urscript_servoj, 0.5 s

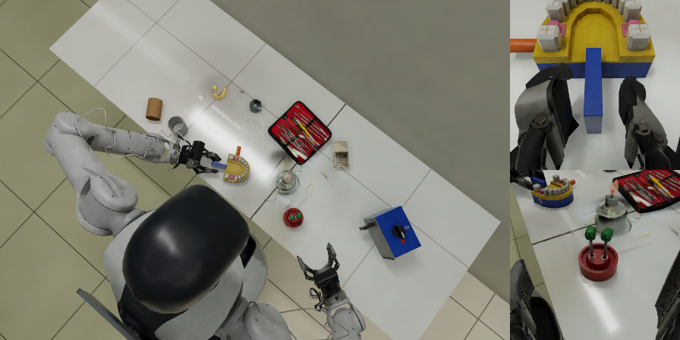R joints -49 8 1 -109 -53 -22 -55, 268 -263 158, 47 88 -10, 88 -47 0, 104. L joints 55 -21 -1 -94 54 -10 41, 292 191 29, 45 -86 -26, -89 -46 0, 35. Camera 172 -92 1348, 15 12 -98, 64 -77 0
servoj([-0.8594, 0.1438, 0.0090, -1.9104, -0.9293, -0.3814, -0.9593]) # right
rq_move(35) # right
servoj([0.9608, -0.3704, -0.0180, -1.6438, 0.9391, -0.1734, 0.7184]) # left
rq_move(181) # left

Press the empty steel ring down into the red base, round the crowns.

rq_move(33) # right
servoj([0.9936, -0.2707, -0.0012, -1.6441, 0.9612, -0.1937, 0.8493]) # left
rq_move(162) # left
